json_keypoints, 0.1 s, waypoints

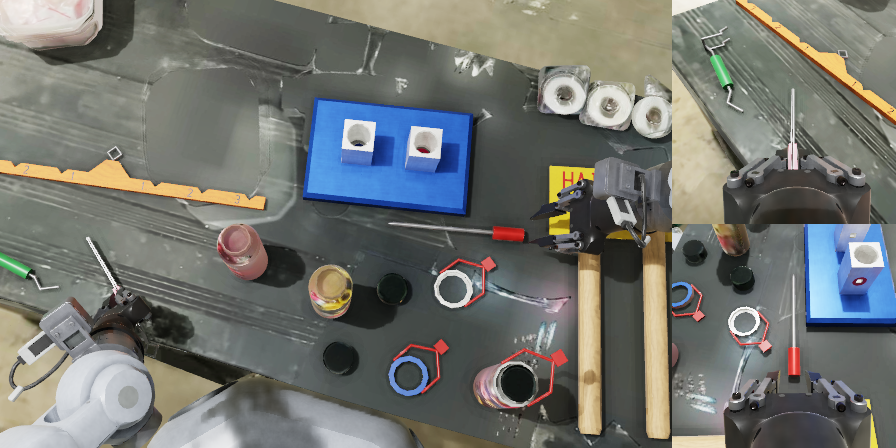R 461 -222 62, -7 43 -90, 99 16 -1, 32. L 239 303 23, 42 32 -85, 76 -64 14, 11. Camera 165 -23 1134, 21 6 -98, 26 -97 0
{"right": {"points": [469.4, -273.0, 170.6, 435.0, -225.8, 62.6, 486.1, -217.6, 62.3]}, "left": {"points": [187.6, 264.8, 125.3, 250.3, 292.9, 25.7, 226.8, 312.5, 21.3]}}

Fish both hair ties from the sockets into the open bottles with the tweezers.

{"right": {"points": [468.8, -271.8, 169.7, 434.5, -225.1, 61.5, 485.7, -217.3, 61.0]}, "left": {"points": [195.8, 260.0, 160.6, 254.9, 292.7, 60.9, 239.8, 305.4, 58.1]}}
